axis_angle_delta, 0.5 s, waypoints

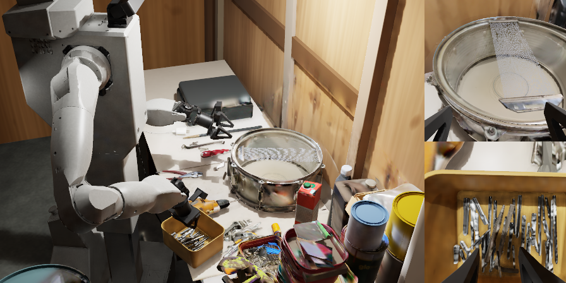R 343 -199 95, 20 25 -95, 78 -63 -1, 38. L 450 240 226, 93 -2 -36, -2 -100 2, 89. Camera 580 -1529 1383, -10 82 -56, 99 12 0

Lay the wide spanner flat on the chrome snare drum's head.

right position: 9.6 5.1 2.9; rotation: -0.71 0.46 0.54 5.8; gripper: 3.9
left position: 0.1 -0.2 0.1
